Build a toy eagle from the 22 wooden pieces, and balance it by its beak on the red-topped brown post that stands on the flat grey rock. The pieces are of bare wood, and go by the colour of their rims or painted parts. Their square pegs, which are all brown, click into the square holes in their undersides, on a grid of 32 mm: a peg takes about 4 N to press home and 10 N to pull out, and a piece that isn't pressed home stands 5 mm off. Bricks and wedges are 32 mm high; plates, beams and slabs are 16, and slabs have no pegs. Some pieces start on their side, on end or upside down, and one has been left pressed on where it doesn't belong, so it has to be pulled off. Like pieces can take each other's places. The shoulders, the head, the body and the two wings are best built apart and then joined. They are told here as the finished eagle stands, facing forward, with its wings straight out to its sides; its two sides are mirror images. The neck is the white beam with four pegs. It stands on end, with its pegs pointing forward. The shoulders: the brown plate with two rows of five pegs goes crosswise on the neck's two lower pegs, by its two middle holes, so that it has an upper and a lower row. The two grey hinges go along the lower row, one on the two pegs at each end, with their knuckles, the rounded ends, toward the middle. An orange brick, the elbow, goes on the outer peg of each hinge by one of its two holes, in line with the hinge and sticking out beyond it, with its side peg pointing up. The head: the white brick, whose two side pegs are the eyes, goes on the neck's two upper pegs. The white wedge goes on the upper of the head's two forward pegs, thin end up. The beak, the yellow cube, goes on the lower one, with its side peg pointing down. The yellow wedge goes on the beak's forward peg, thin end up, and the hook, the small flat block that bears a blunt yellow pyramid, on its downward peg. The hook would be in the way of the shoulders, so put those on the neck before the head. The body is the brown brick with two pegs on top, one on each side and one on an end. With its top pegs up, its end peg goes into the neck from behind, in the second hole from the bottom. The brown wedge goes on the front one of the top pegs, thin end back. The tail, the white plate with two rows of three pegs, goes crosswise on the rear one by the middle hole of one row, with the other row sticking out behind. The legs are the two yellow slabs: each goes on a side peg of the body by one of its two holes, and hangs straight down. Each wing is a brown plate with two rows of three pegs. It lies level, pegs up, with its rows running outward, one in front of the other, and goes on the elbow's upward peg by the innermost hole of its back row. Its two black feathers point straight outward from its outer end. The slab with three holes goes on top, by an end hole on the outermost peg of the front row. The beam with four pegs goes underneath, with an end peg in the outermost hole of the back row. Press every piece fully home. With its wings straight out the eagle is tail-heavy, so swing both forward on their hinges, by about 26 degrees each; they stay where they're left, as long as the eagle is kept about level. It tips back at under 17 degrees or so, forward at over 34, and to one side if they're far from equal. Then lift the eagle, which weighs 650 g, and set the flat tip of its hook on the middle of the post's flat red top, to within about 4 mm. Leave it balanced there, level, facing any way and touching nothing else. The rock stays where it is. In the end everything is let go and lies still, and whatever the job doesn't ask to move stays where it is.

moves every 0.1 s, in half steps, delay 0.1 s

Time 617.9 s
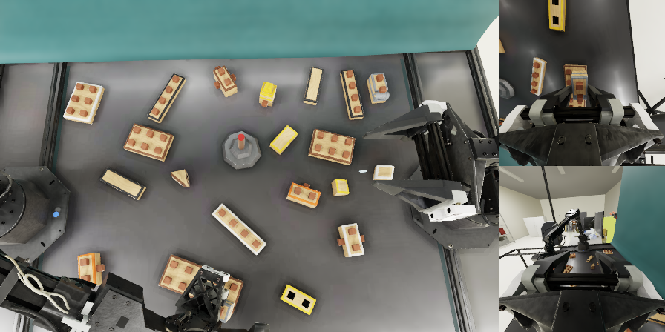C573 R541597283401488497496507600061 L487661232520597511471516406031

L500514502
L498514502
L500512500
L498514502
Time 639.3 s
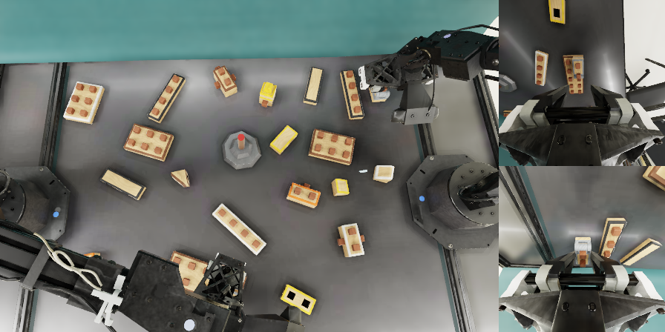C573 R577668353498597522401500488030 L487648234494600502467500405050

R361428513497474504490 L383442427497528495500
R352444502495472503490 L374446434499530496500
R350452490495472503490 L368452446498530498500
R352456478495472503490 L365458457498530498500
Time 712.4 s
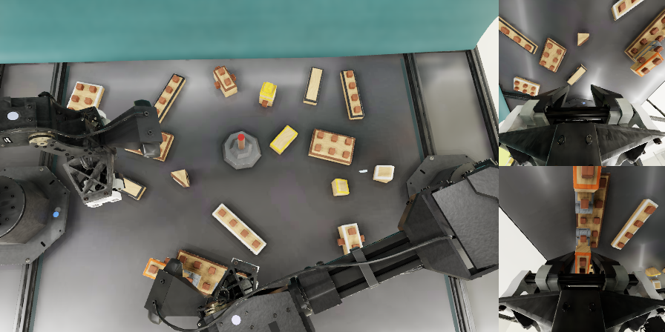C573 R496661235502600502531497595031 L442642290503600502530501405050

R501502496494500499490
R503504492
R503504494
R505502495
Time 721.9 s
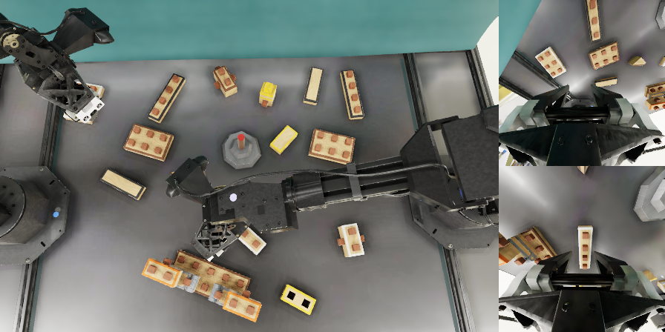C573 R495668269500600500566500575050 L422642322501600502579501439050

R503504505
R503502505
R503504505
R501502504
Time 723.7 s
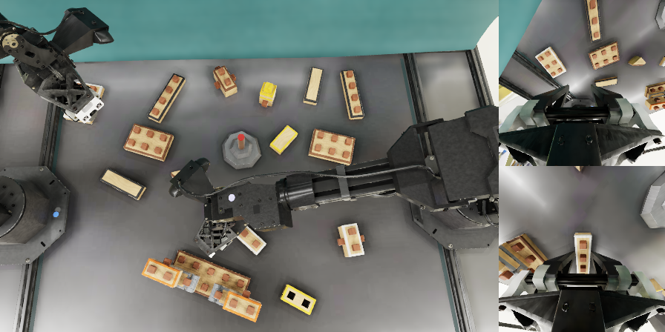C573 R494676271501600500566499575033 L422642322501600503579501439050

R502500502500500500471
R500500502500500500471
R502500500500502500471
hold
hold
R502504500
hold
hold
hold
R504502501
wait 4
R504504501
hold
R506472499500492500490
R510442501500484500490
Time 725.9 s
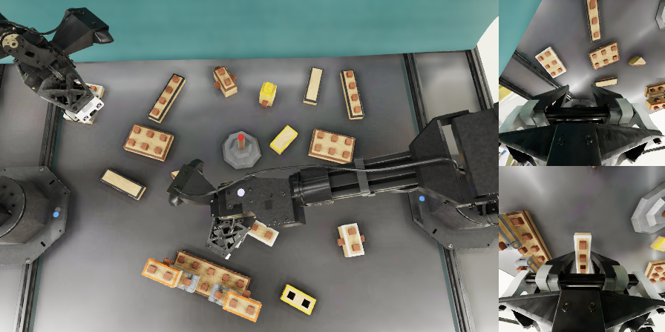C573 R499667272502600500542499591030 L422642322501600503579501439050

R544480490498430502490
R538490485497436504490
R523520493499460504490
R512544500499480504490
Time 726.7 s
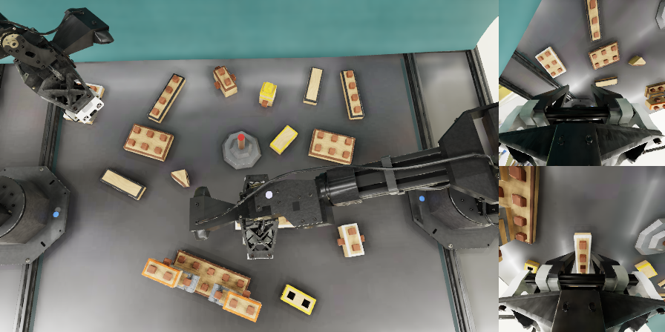C573 R507672272500600500495500600030 L422642322501600502579501439050

R499522506
R501516506
R500510502
R500508502
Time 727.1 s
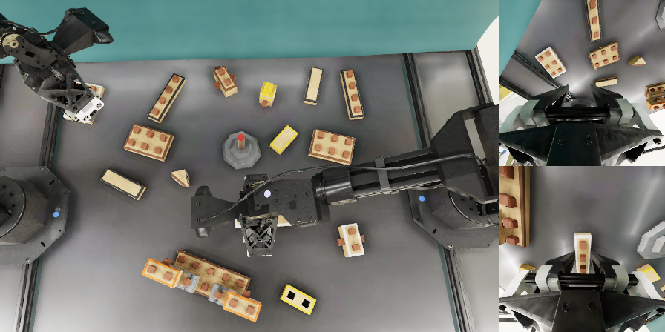C573 R507675273500600500495500600030 L422642322501600502579501439050

R502506500
R502504502
R502504500
hold
hold
hold
hold
R500504502
R502504502
R500504502
R502504500
R502504500
R502504502
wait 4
R502504500
R502504500
hold
R502504502
hold
hold
R502500500
hold
R500498500
R500496500
R500496502500500498521
R500496502500500498521
R498496500500500500518
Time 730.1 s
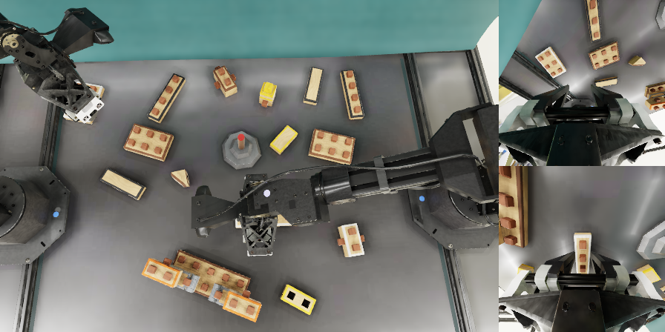C573 R508676274501600500495500600040 L422642322501600503579501439050

R497496494
R499498492
R497496492
R499498492
R495464489
R495432489
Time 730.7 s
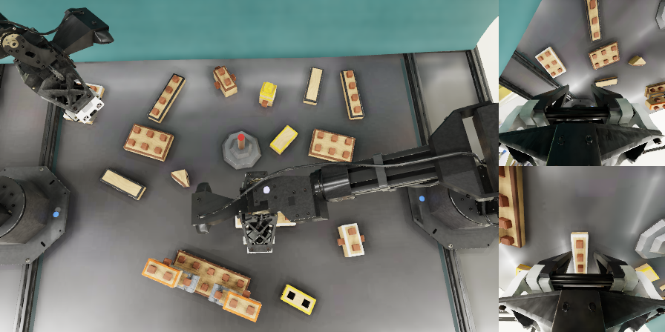C573 R508676275502600501495499600050 L422642322501600503579501439050

R470398466498510502511
R438372439499518508511
R424386409499526508506
R426414393499528506500
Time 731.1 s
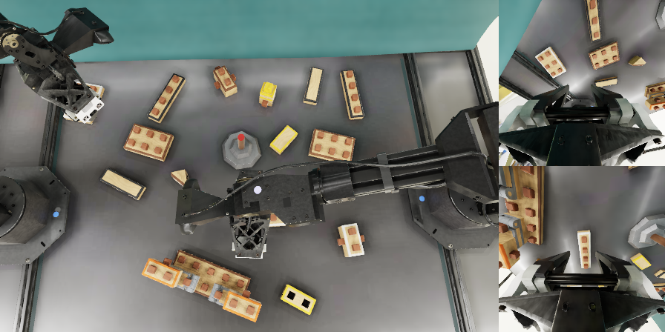C573 R501660268503600500506499600060 L422642322501600503579501439050

R433442384499530504500
R440448381499530506500
R451464384499528506500
R459472387499526506500
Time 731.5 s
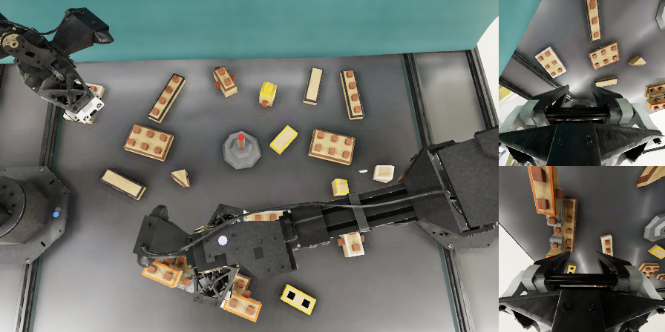C573 R492654252503600501524499597060 L422642322501600503579501439050

R464506420499518504500
R466528451499508506500
R472534482497504506500
R476528497497502506500
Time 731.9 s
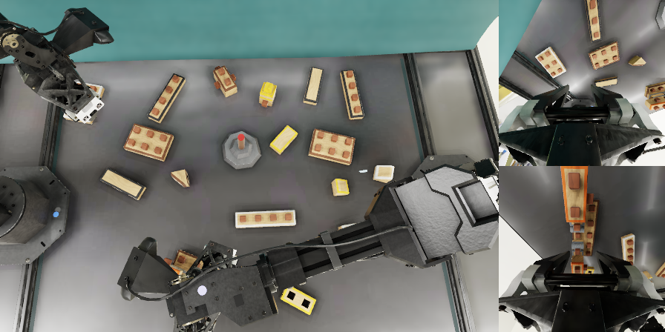C573 R487660240504600501533498594060 L422642322501600503579501439050

R481516504497502506500
R483506506499502508500
R487498504499502506500
R492496501
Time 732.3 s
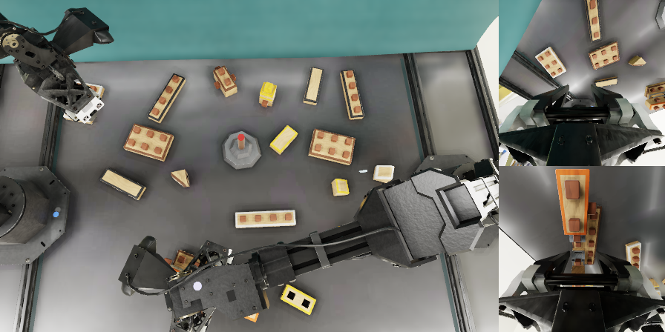C573 R485666241503600500534499594060 L422642322501600503579501439050

R496494501
R494486497
R496486499
R496486497
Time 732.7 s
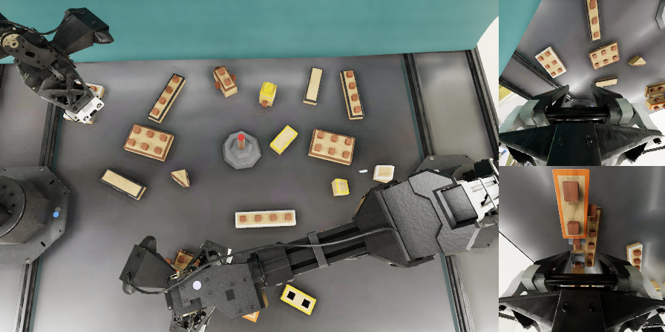C573 R484667241503600501534499594060 L422642322501600503579501439050

R496482499
R496482499
R496484501
R496482499
R496484497
R494482501
R496484499
R496482499
R496482499
R496480499
R496482499
R496480499
R496480497
R494482499
R496482497
R496484497
R496484499
R494482497
R496482497
R496482497
R496482497
R491490505497502506500
R487498508497502508500
R487502508497502506500
R489496505
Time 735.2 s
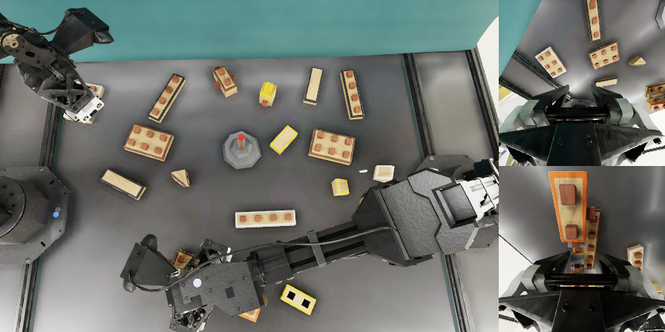C573 R483669242501600500535499594060 L422642322501600503579501439050

R494496501
R496500499
hold
R498498498
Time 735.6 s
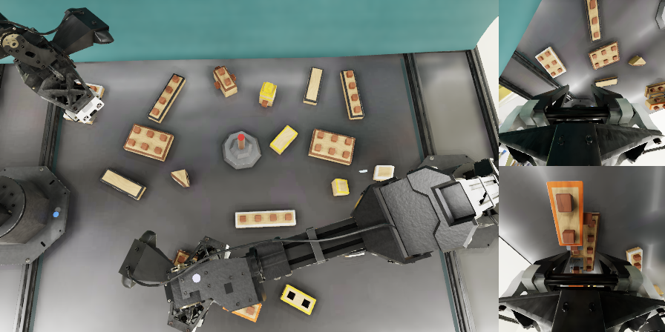C573 R482669243500600500535500594060 L422642322501600503579501439050

hold
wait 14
R500508498
R500516500
R502516498
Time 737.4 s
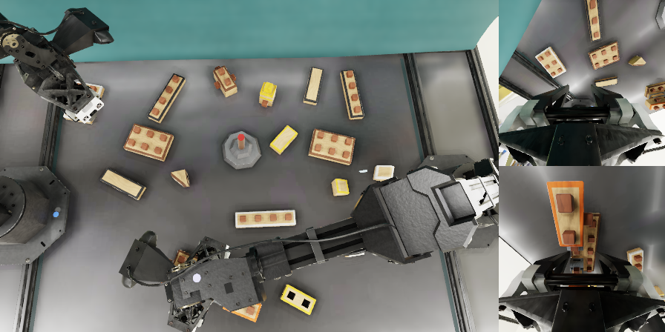C573 R482670242499600499535501594060 L422642322501600502579501439050

R502510498
R502506500500500500460
R504506499500500500460
R502504498500500500460
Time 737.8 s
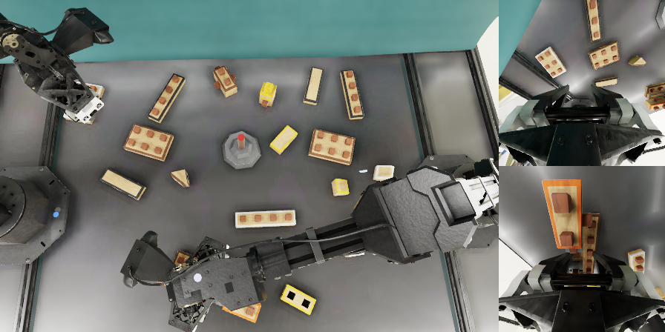C573 R482671243499600499535501593046 L422642322501600502579501439050

R504506499500500498460
R502506500500500498460
R502506500500500500460
hold
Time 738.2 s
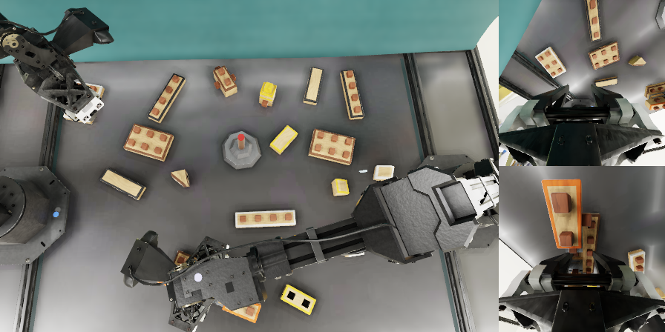C573 R482671243499600499535501593045 L422642322501600502579501439050

R502504500
R502504500
R502506498
R502504498
R504504501
R502506498
R502506502
R502504500
R502504498
R502508500
R502504498
R502506498
R502504498
R502506500
R502506498
R502506500
R502504498
hold
R502506502
R504508501
R502506498
R506468503502492500490
R509432509502484500490
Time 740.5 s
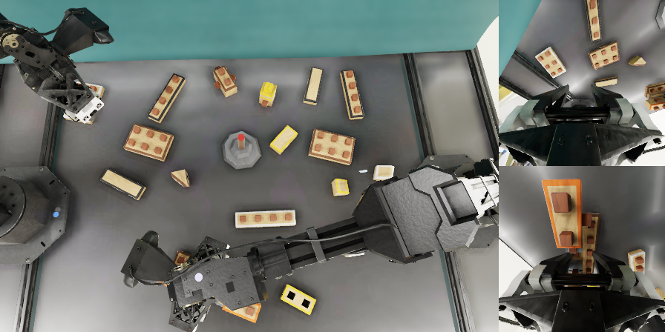C573 R482671243499600499535501594045 L422642322501600502579501439050

R520404517504460503490
R525382524505440509490
R532398531507432509490
R540420534509430507490
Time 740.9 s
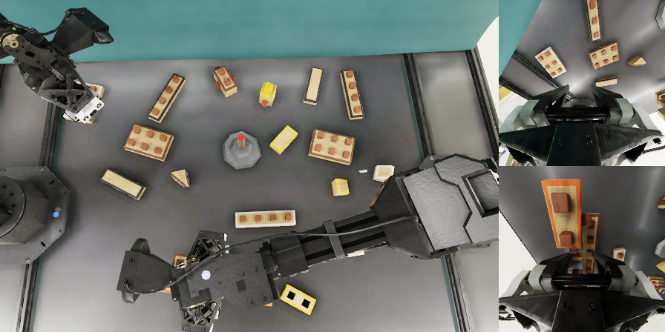C573 R486658245498600501506499600045 L422642322501600502579501439050

R545444536509428505490
R545452536509428507490
R547460537511430508490
R549470537511430506490
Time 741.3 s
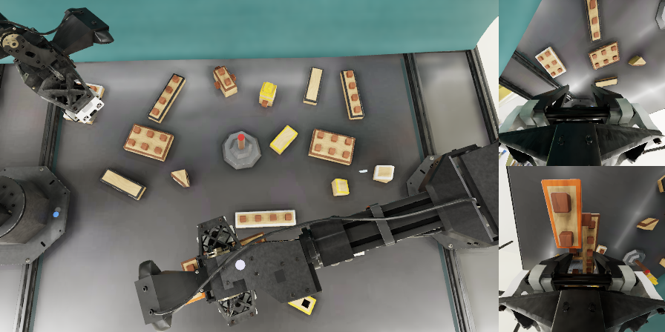C573 R494649251495600505460493591045 L422642322501600503579501439050

R553478540512430504490
R555482538512430502490
R557488540512430500490
R557490540512430502490
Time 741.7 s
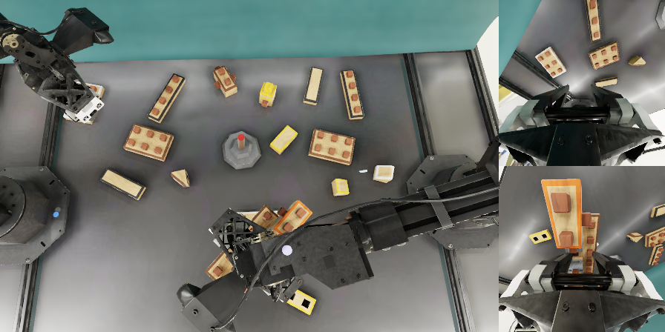C573 R505646258490599508419487557045 L422642322501600503579501439050

R561496539514432500490
R564500535514432498490
R562508535514434498490
R560514534514436498490
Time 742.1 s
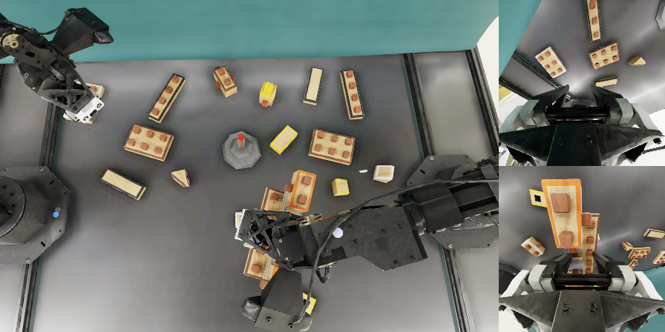C573 R516645264486598511402484514045 L422642322501600503579501439050

R542536530510456497490
R526558528508474497490
R511564524502490498490
R501556520
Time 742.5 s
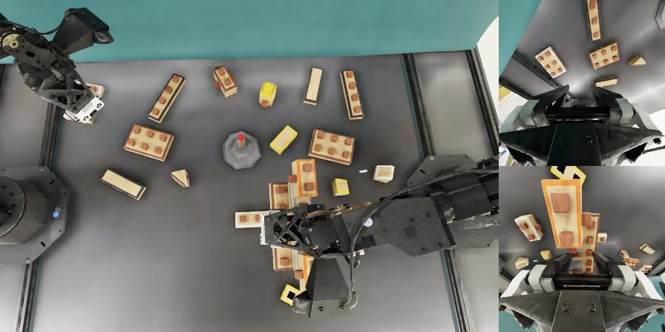C573 R522651268483598512402484491045 L422642322501600503579501439050

R500548516
R502546514503502494490
R503538510503502494490
R503532508
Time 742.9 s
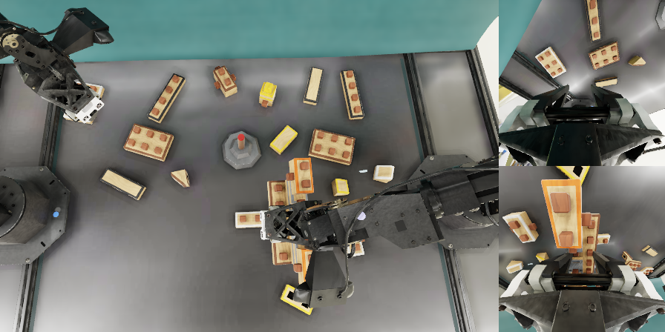C573 R522656270482598512402483491045 L422642322501600503579501439050

R503526506
R503524505501504494490
R503522505501502494490
R503518505
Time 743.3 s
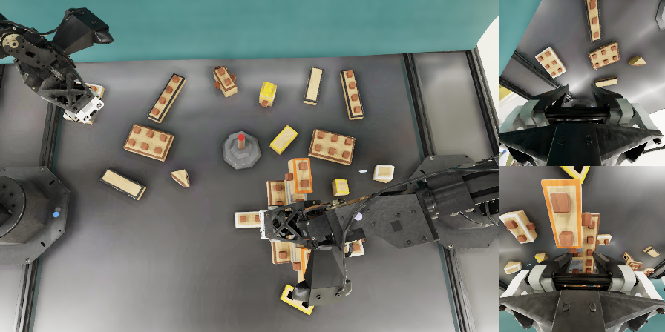C573 R521657271482598512402483490045 L422642322501600503579501439050

R503518505
R501516504
R504518503
R503518505
R503518506
R505516505
R503518505
R503516506
R503518505
R504518503
R503518505
R503516505
R504516503
R503518505
R503516505
R503516505501504494490
R503516505
R503518505
R501516504
R502516502
R504518503
R503524506501504494490
R499528510503504492490
R498530512503506490490
R497530510503506492490
R491526509501506494490
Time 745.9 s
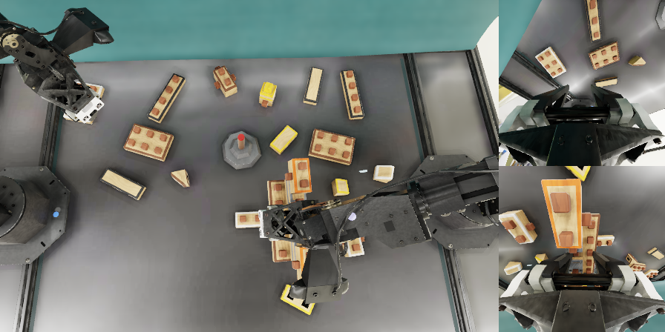C573 R522660272484598513401485491045 L422642322501600503579501439050

R493524507501506494490
R491520507501506496490
R493520507
R491518505
